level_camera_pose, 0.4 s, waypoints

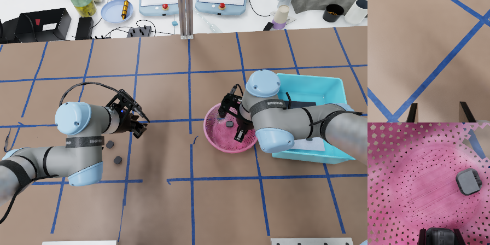R 175 757 303, 0 100 0, 48 0 88, 29. L -191 702 332, 29 88 38, 70 8 -71, 42. Camera 806, -4 91 42, 100 5 0
R544689326500600500548500588029 L452676333529588538570508429042

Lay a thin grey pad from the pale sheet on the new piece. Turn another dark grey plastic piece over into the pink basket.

R544691326500600499548500588000 L451676333527590534569507428042
